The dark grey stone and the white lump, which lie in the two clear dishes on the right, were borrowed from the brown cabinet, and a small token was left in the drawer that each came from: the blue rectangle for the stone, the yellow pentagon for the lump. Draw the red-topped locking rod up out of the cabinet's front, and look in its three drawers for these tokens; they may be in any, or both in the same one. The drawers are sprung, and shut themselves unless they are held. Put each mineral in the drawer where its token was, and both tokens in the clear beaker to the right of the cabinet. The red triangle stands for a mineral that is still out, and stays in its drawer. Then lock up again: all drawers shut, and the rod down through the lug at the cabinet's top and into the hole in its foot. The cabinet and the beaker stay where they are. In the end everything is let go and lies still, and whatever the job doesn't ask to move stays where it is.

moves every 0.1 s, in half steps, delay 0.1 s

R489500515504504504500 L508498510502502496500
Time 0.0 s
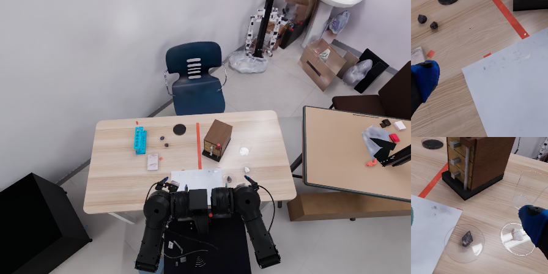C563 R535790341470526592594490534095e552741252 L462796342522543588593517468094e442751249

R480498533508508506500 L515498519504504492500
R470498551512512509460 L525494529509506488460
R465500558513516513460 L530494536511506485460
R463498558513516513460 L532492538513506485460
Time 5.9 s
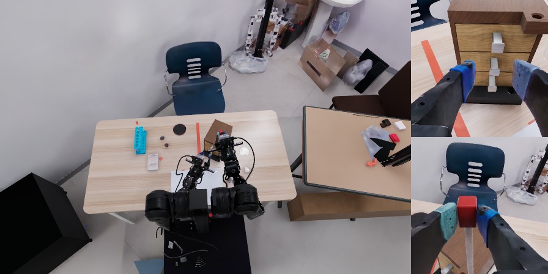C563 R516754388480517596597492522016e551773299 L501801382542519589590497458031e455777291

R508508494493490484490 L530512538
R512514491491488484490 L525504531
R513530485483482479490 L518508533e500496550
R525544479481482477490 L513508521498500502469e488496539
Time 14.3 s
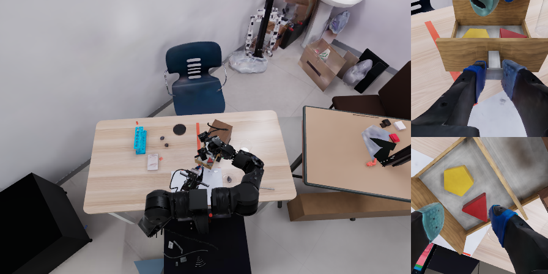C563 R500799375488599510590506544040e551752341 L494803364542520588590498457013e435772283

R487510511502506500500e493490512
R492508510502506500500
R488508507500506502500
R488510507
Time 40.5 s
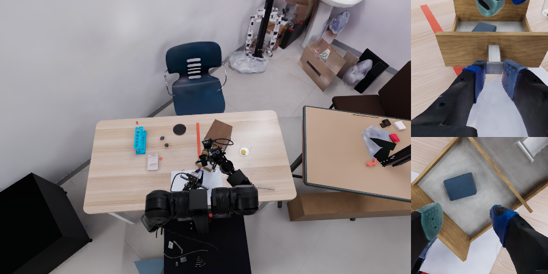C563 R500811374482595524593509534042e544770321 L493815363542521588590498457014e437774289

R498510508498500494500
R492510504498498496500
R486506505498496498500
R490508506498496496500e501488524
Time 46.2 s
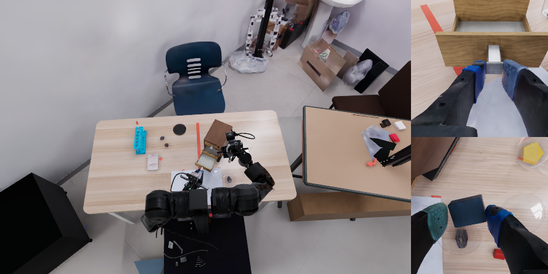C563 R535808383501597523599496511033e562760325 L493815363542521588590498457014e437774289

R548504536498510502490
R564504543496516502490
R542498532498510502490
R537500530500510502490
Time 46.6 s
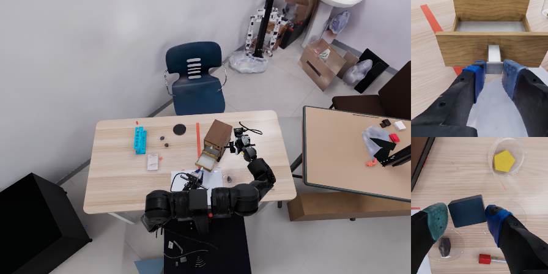C563 R545809389502598520600497504033e563757328 L493815363542521588590498457014e437774289

R535500530500508502490e501480522
R539500530498510502490e501476524
R533500524
R527500519498506500490
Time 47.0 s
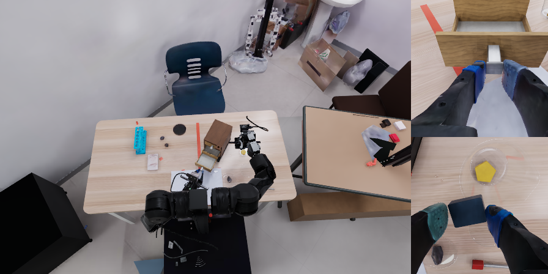C563 R552810394502598518600498498033e563754332 L493815363542521588590498457014e437774289

R513498513
R505498512
R503500514502500502490
R505500514
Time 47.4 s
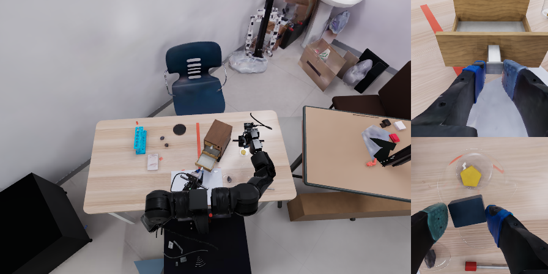C563 R557810396503599517600498495033e562752334 L493815363542521588590498457014e437774289

R505498512500502502490
R505498512
R505498514500502502490
R502498510
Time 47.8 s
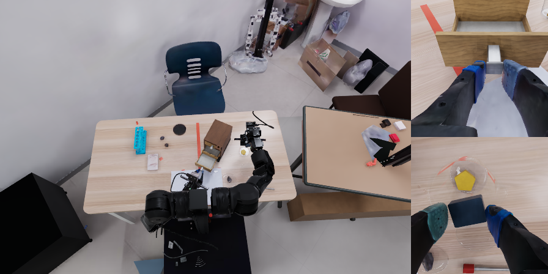C563 R559810397503599516600498493033e561751336 L493815363542521588590498457014e437774289

R496496506
R494498506
R494498504
R494498504
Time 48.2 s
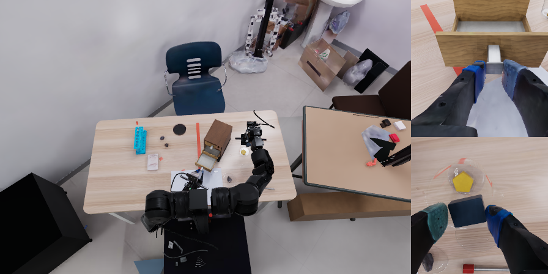C563 R560810398503599516600499492033e560751336 L493815363542521588590498457014e437774289

R494496504
R494496504
R496498504
R496500502
R498500502
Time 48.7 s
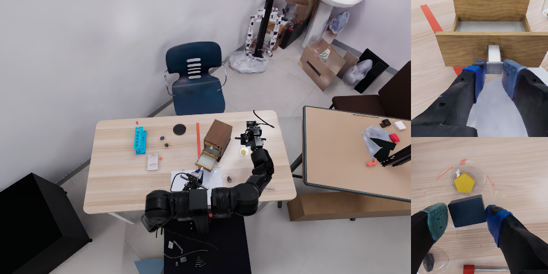C563 R559810398502599516600499493033e560751337 L493815363542521588590498457014e437774289

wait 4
R500512496
R498522492
R496528490
R497532486
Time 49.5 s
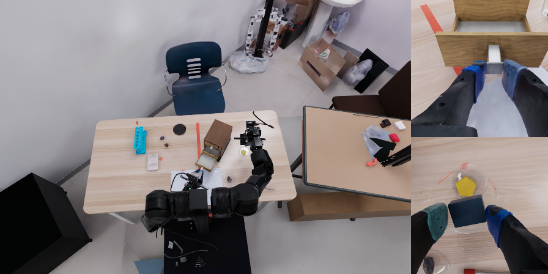C563 R558812399502598518600499493033e560751336 L493815363542521588590498457014e437774289

R498520490498500500514
R500508494498500500508
R500502498500500500505
hold
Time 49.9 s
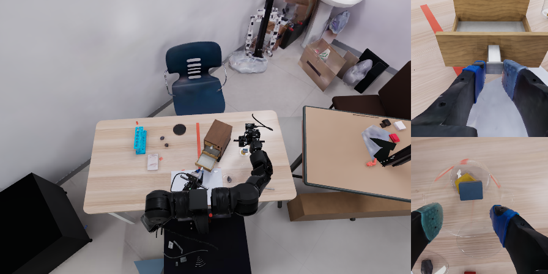C563 R558815397502599517600499493042e559753336 L493815363542521588590498457014e437774289

hold
hold
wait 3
R500486498
R500470498
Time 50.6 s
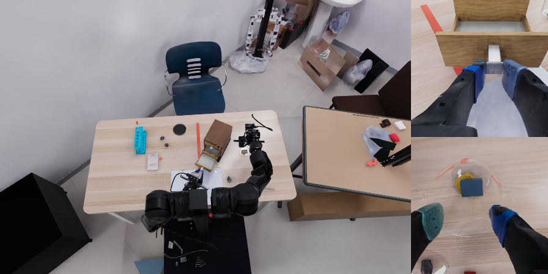C563 R557815397502599517600499494041e560753335 L493815363542521588590498457014e437774289

R491472480502498496500
R480484461504496494500
R467500444504492494500
R463506438506494496500
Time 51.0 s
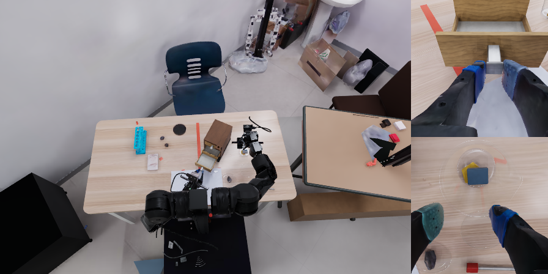C563 R554811392504598520600497496041e564754330 L493815363542521588590498457014e437774289

R465506440504494496500
R467510442504494496500
R467514440506496498500
R467518436506498498500
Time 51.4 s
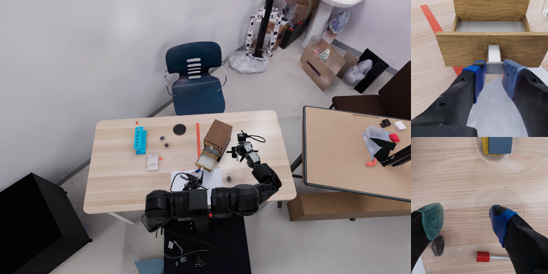C563 R547813380505597523600495498041e568757321 L493815363542521588590498457014e437774289

R467522438504498500500
R465524440504498502500
R469526438504500502500
R482516463
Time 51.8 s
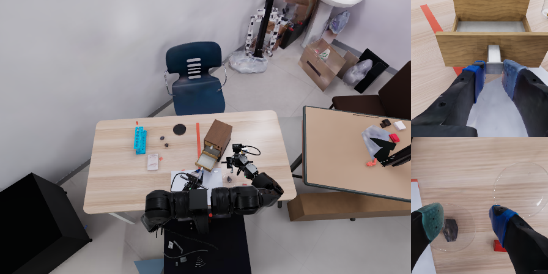C563 R539817368504596527600497498041e570759312 L493815363542521588590498457014e437774289

R486516467502500500500e486522465
R485514469e480526457
R474520459500502506500
R480516467
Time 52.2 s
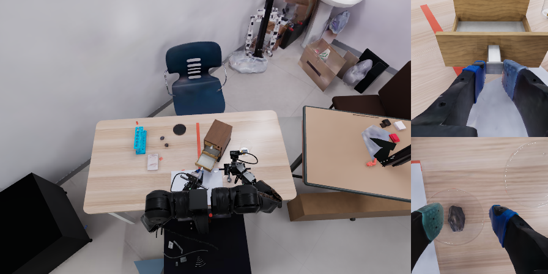C563 R536821361504595529600497499041e568763305 L493815363542521588590498457014e437774289

R487510479
R490506490502502502500e477518473
R490506490e474520467
R491506486
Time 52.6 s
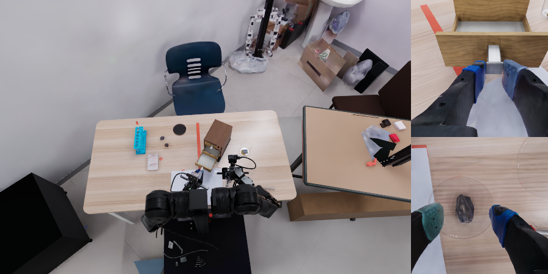C563 R534823358503595531600498498041e566765300 L493815363542521588590498457014e437774289

R493506486
R493506488500502502500
R493506488e473514469
R492504490e468518466
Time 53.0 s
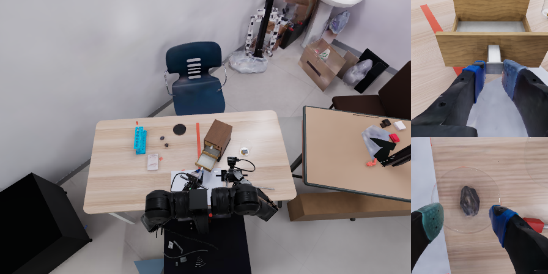C563 R532824355502595531600499498041e564766297 L493815363542521588590498457014e437774289

R494504492
R498502496
hold
hold
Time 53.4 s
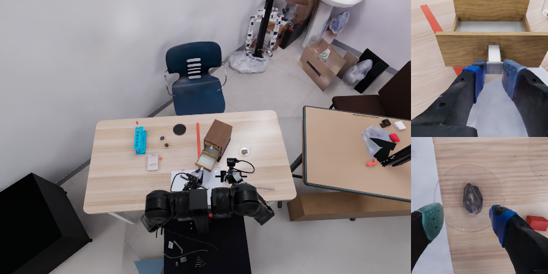C563 R531824354502595531600499497041e560768294 L493815363542521588590498457014e437774289

hold
R502514498500496500500
R504528496500490500500
R506544494500492500500
R506552494500494500500e477510489
R504548494e474512491
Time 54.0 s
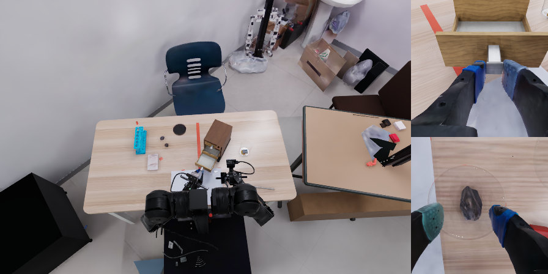C563 R532830354499595532600500503041e559769293 L493815363542521588590498457014e437774289

R504540494
R504522500498502498460
R502508500498500500460
R500500502500500500475
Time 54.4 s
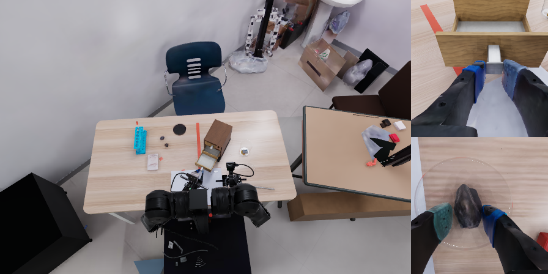C563 R532836353499595531600500503025e556770291 L493815363542521588590498457014e437774289

R502500500500500500476
R502500500500500500476
R504502500500500498476
R500482502
R498464504
R479440527506500500490
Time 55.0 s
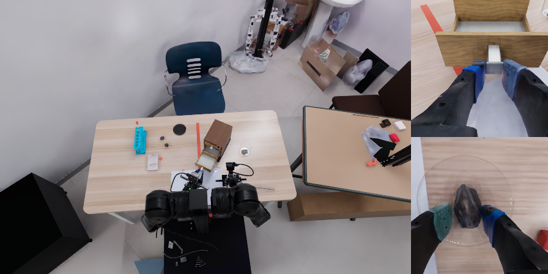C563 R531835353499596530600500503025e556770292 L493815363542521588590498457014e437774289

R462428544510500500490
R441418559514498501490
R431418561514498503490e450522546
R431436555510498504490e438522543
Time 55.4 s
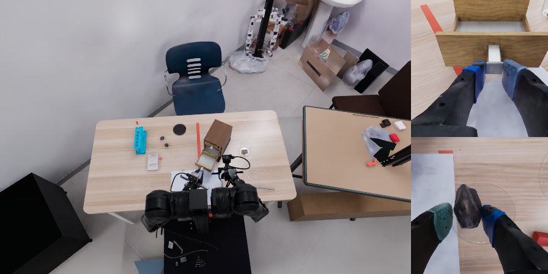C563 R525821361501594535600498503025e554772298 L493815363542521588590498457014e437774289

R436456545
R442466541
R463480522
R463490518496498500490e457504522
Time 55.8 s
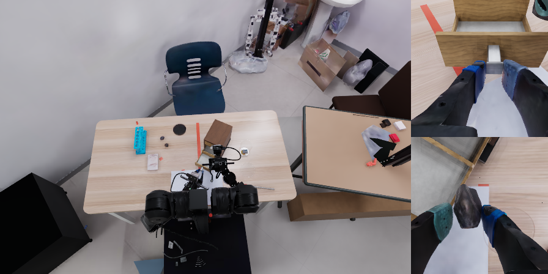C563 R513812370499592538600500503025e543774307 L493815363542521588590498457014e437774289

R461498518494500498490e451502526
R451498518494498502490
R467498516
R471498511496500500490
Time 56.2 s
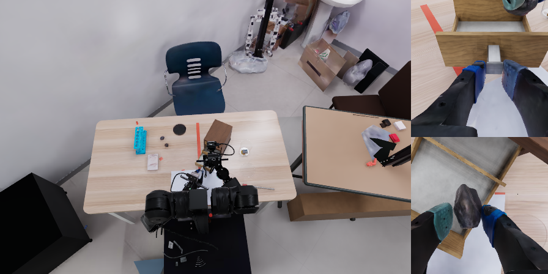C563 R506811373499594535600499504025e536774312 L493815363542521588590498457014e437774289

R482498507
R486500505
R486504503496500500490
R482504505
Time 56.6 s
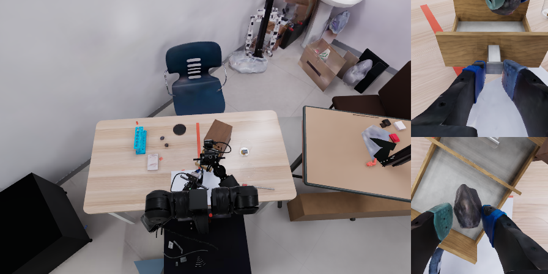C563 R502811375499594533600499503025e533774315 L493815363542521588590498457014e437774289

R484502505
R484502503498500500490
R484502505
R490500506
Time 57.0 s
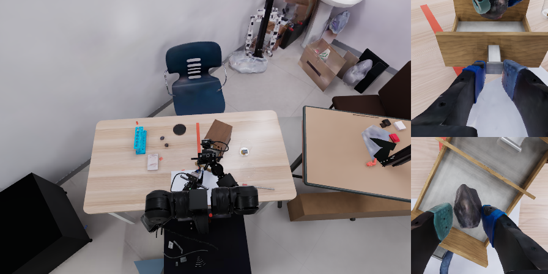C563 R499812376499595531600500503025e530773316 L493815363542521588590498457014e437774289

R494500502
hold
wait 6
R496514504
R494526510
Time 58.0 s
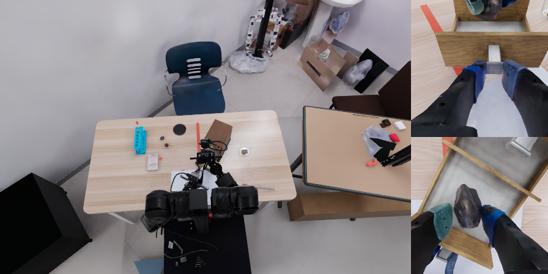C563 R498812376499595532600499503025e529773317 L493815363542521588590498457014e437774289

R496532504
R500530500
R502520498496500500514
R500508496496500502510
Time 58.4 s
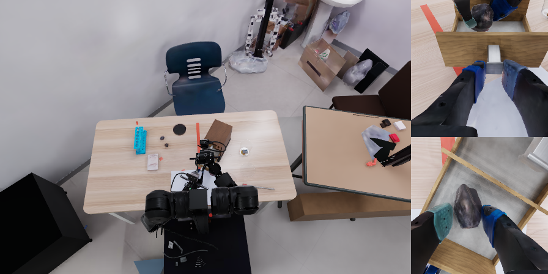C563 R497817378500595532600499503026e528773317 L493815363542521588590498457014e437774289

R498502498498500502507
hold
hold
hold
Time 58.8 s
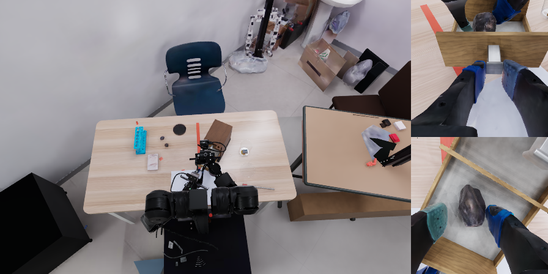C563 R497818378500595531600499503034e528773317 L493815363542521588590498457014e437774289

hold
hold
R502482498
R502464498
R506460500500486498500
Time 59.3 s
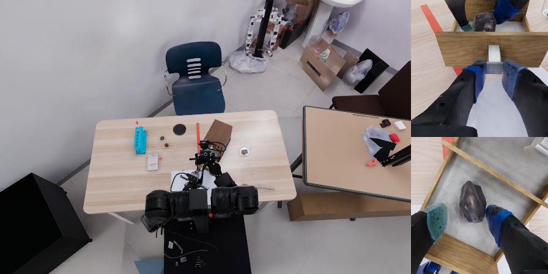C563 R497816377499595530600500503034e528773318 L493815363542521588590498457014e437774289

R514466501498474496500
R518478499496468494500e545490526
R518486499496464494500e551488528
R524490497496462492500
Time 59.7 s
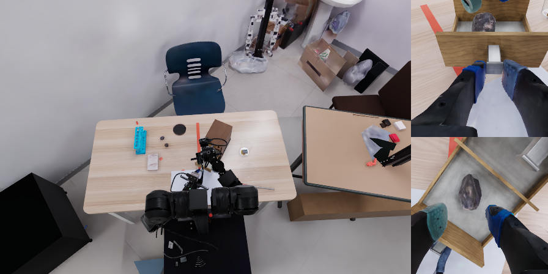C563 R499811376495596526598499522034e533772321 L493815363542521588590498457014e437774289

R524492495494464494500
R526494491494464494500
R533496490496464492500
R541498486496464492500
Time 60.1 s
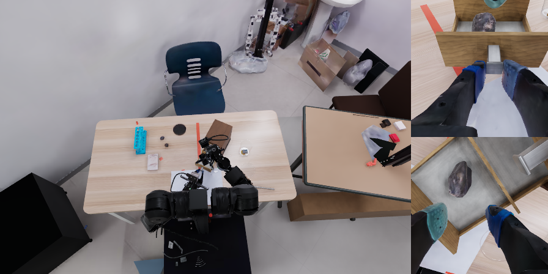C563 R503809375492598520588498547034e542769324 L493815363542521588590498457014e437774289

R543502480494462492500e558478507
R555506473494462492500e568474499
R564508469496464492500
R566512467498468492500 L506500510
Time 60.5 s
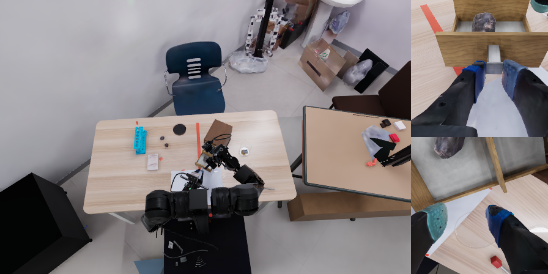C563 R512810370491599514572497569034e554765325 L493815363542521588590498457014e437774289

R562518461496470494500 L509500518
R556516463496476494500e561466483 L511500523
R558516463496478494500e561458485 L516500533
R562516463496474494500 L522500545
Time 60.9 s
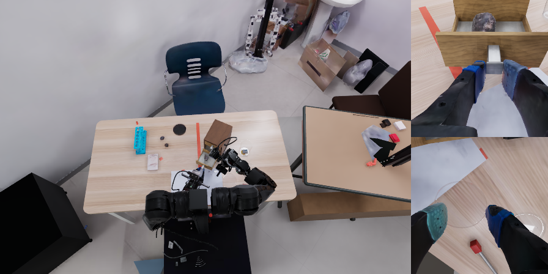C563 R524813363493599509557497582034e565760320 L495815367542521588590498457014e439774291

R562514465496476494500 L524500547
R560518459496476494500 L526500551
R560518457496474496500 L527500555
R560518457494474494500 L525502553
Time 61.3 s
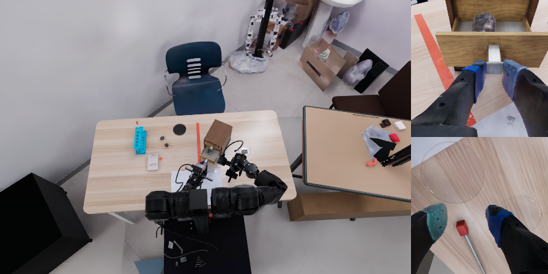C563 R536816357494600507541497591034e574753315 L500815376542521588590498458014e444776298

R562518459494476494500 L524500551
R562518459496474494500 L524502549
R558516463496478494500 L520502543
R546512466494484496500e520462491 L516502535
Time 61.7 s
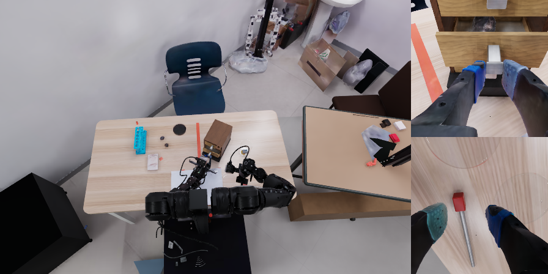C563 R547819350496600504524497597034e580746310 L505815386542521588590498457014e451775307

R540512470496486496500e516466497 L513502529
R531506483498490496500 L507502518498500502517
R514502493 L502502506498500502517
R504500500 L498504502498500500512
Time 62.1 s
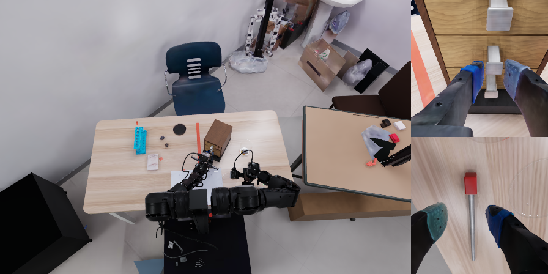C563 R553821345497600501515500599034e583741308 L508814391542520588590498457022e455774311

R506500500 L494512498
R506500498 L494514498496498504500
R506500498 L492516498494498504500
R504500498 L494514496
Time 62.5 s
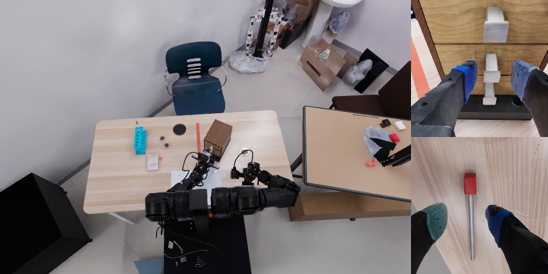C563 R553821345497600501515500599034e583741309 L508813391543519588590498457029e455774312

L496508498
L498504500
L491500484
L482496467
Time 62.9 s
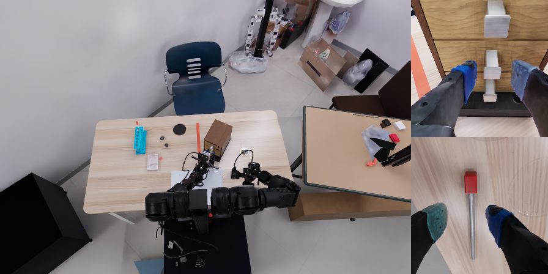C563 R553821345497600500515500599034e583741308 L508814391543520588590498457029e454774311

L472480455504508496500
L468464450506518494500
L476466463506516494500e435494477
L481456469506520492540
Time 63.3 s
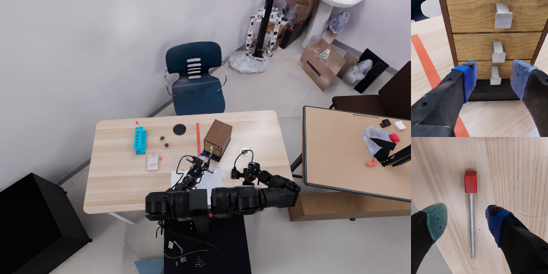C563 R553821345497600500515500599034e583741309 L501809384548517586588498452029e444775305

Re502490510 L481444469510528490540
Re501490512 L483458481508520492540
L481458481508520492532
L479444473511528489519
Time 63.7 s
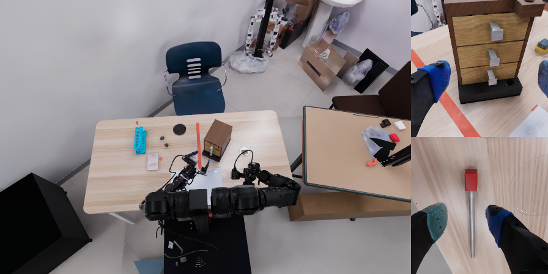C563 R554821345498600500514500599034e583740310 L497801379562510578579496438082e432772303

L477460483508518494507
L479460485508518494500
L483448477509524488500
L477458485508518492500
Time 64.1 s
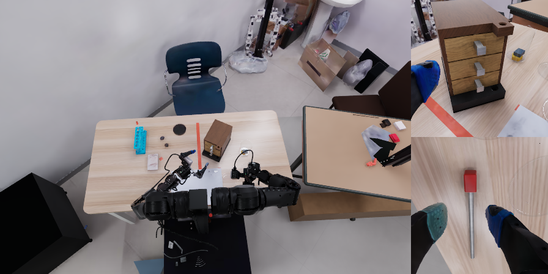C563 R554821345498600501515500599034e583740310 L493793373574502567567495426094e425768302

L483464489506516494500
L487466487506516494500
L484470491506512496500
L488476491504510496500
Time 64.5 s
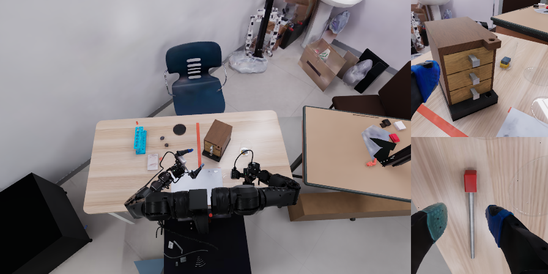C563 R554821345498600501515500599034e583740310 L489786370581497558558496419094e419764302

L492478494504508496500
L496484496504504498500
L496486496502504498500
L494486496502506496500
